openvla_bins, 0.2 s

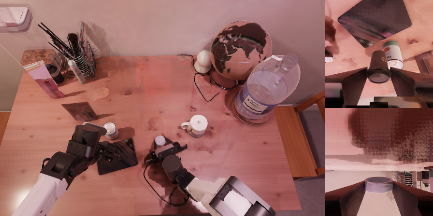R -8 137 856, -35 -58 74, -92 35 -17, 41. L -197 133 721, 11 -2 99, -96 -25 10, 35. Camera 865, 1 -43 -90

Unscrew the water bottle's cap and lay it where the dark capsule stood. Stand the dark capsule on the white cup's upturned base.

128 131 133 128 128 128 0 128 128 128 128 128 128 0
